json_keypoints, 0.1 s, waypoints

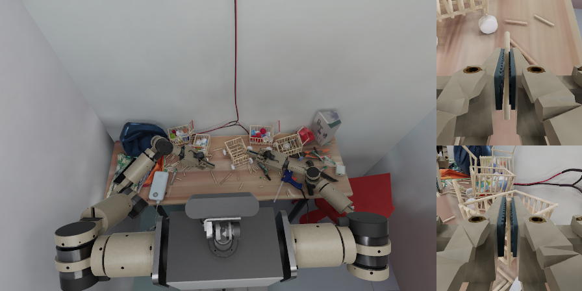R 504 -157 134, 52 82 -24, 85 -52 7, 4. L 459 34 91, -5 -72 -69, -100 -2 9, 3. Camera -147 7 1267, 52 -1 -85, -4 -100 -2
{"right": {"points": [441.4, -255.3, 162.7, 494.1, -151.1, 132.8, 514.1, -163.4, 134.5]}, "left": {"points": [465.3, 120.9, 174.3, 447.7, 34.3, 92.3, 471.0, 34.6, 90.3]}}

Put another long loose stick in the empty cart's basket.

{"right": {"points": [441.6, -255.3, 163.5, 495.0, -151.4, 133.8, 513.5, -162.8, 135.2]}, "left": {"points": [467.1, 96.0, 197.7, 457.4, 6.5, 117.7, 477.0, 9.3, 114.7]}}
